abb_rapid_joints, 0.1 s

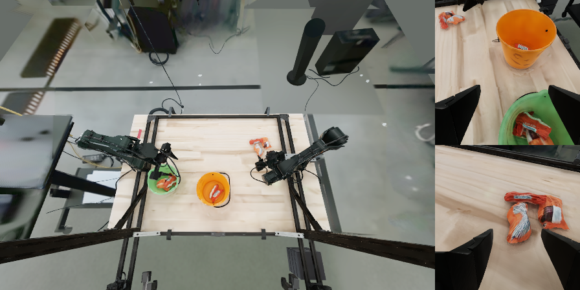R joints 29 73 23 -45 54 96, 61 -274 64, 73 34 -59, 42 -91 -1, 57. L joints -14 47 50 -49 -1 -1, -57 218 226, -16 -68 -71, -97 23 0, 79. Camera -287 -14 1044, 39 2 -92, 0 -100 -1
T_ROB_R: MoveAbsJ [28.7,73.3,22.8,-44.6,54.3,95.8], vmax, fine, tool0;
T_ROB_R: g_MoveTo 57.1;
T_ROB_L: MoveAbsJ [-13.7,46.7,50.4,-49.5,-1.2,-0.6], vmax, fine, tool0;
T_ROB_L: g_MoveTo 79.0;

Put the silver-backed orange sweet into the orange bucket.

T_ROB_R: MoveAbsJ [28.2,74.9,21.0,-40.6,54.4,94.9], vmax, fine, tool0;
T_ROB_L: MoveAbsJ [-13.7,46.8,50.4,-49.5,-1.2,-0.7], vmax, fine, tool0;
T_ROB_L: g_MoveTo 79.6;
